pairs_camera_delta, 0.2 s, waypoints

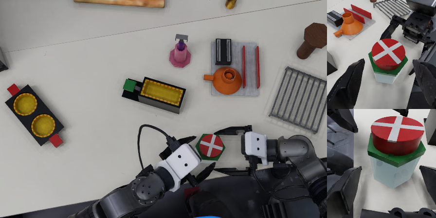R 126 96 938, -94 6 35, 4 -96 28, 75. L 80 93 885, 71 -40 58, 61 76 -22, 66. Camera 958, 0 -27 -96

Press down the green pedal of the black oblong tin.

R: position x=+26 y=-5 z=-11 rotation rx=+0.4 ry=-0.3 rz=+0.6 grip=+1 | L: position x=-16 y=+11 z=-16 rotation rx=+0.1 ry=+0.2 rz=+0.1 grip=+1
